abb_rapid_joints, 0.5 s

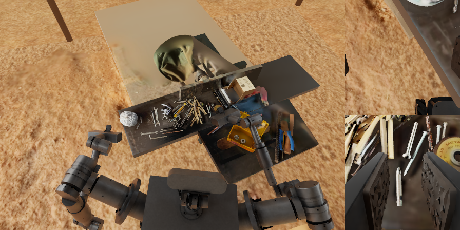R joints 124 -95 -91 -89 27 69 -6, 593 -135 76, 60 39 -70, 54 -84 0, 22. L joints 94 111 -86 -137 6 94 -13, 365 447 119, 56 1 -83, 2 -100 0, 78. Camera -171 41 1240, 53 6 -85, 11 -99 0
T_ROB_R: MoveAbsJ [124.0,-94.8,-91.4,-88.5,26.9,68.8,-6.0], vmax, fine, tool0;
T_ROB_R: g_MoveTo 22.1;
T_ROB_L: MoveAbsJ [94.1,111.2,-86.5,-136.9,5.8,94.4,-12.8], vmax, fine, tool0;
T_ROB_L: g_MoveTo 78.0;

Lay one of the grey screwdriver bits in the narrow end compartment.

T_ROB_R: MoveAbsJ [123.3,-95.3,-92.7,-85.4,26.9,64.5,-7.0], vmax, fine, tool0;
